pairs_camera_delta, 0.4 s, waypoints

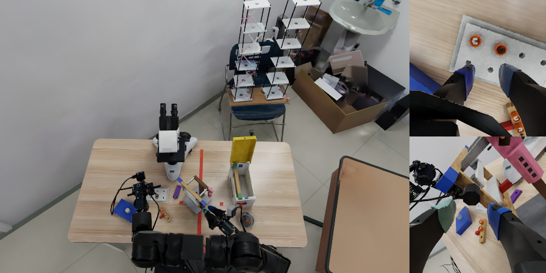R 10 334 1150, -72 -59 37, 49 -6 87, 35. L -306 291 1304, -8 28 96, 96 -25 15, 26. Camera 1325, 1 -52 -85

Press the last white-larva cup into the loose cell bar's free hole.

R: position x=+0 y=+0 z=+0 rotation rx=+0.0 ry=+0.0 rz=+0.0 grip=+1 | L: position x=-21 y=-12 z=+19 rotation rx=-0.1 ry=+1.8 rz=+3.6 grip=+1
